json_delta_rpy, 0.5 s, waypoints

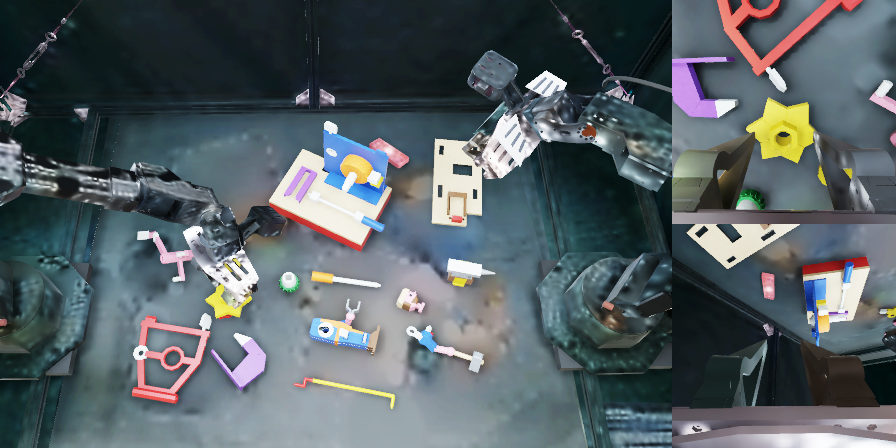R 192 -235 232, 40 48 -78, -78 63 -2, 32. L 36 145 32, -22 -4 -97, 75 63 -20, 54. Camera -313 -21 961, 45 -1 -89, -1 -100 1

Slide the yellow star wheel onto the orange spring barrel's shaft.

{"right": {"position": {"x": -0.3, "y": -0.1, "z": -0.1}, "rotation": {"roll": 0.0, "pitch": 0.0, "yaw": 0.1}}, "left": {"position": {"x": -3.9, "y": 0.7, "z": -4.2}, "rotation": {"roll": 0.4, "pitch": 0.2, "yaw": -1.4}, "grip": 0.99}}
